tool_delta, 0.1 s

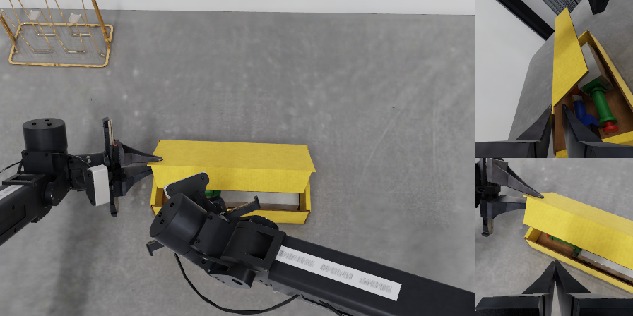R -58 683 256, -27 75 60, 92 1 39, 0. L -133 713 353, 94 25 25, -2 75 -66, 11. Camera 853, 1 89 45, 100 -1 0

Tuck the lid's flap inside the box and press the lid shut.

R500500500500500500500 L502505499504500510497
